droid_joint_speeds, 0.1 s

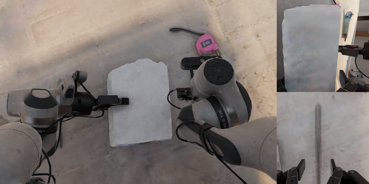R joints -11 18 16 -139 -11 153 20, 479 -184 47, -3 -1 -100, -12 -99 1, 56. L joints 11 37 -6 -120 -67 110 62, 495 54 69, -11 -91 -40, -2 -40 92, 89. Camera 351 31 1180, 16 -3 -99, -17 -99 0

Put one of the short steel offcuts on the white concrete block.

[0.05, 0.13, -0.07, 0.03, -0.07, 0.09, 0.05, 0.38, 0.02, 0.05, 0.01, 0.03, 0.01, -0.01, 0.04, 0.00]
